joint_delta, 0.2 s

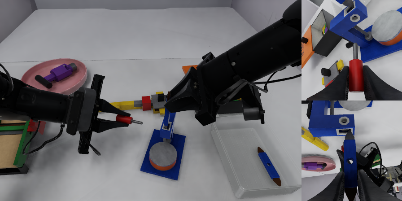R joints 22 86 -47 58 41 87, 267 -72 178, 19 69 -70, -96 29 2, 16. L joints -14 118 -47 77 -55 26, 311 30 89, 17 -88 -45, -67 23 -70, 15. Camera -2 -16 427, 74 -4 -67, -5 -100 0

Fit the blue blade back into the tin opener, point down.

R501503511514476484484 L500500500500500500485
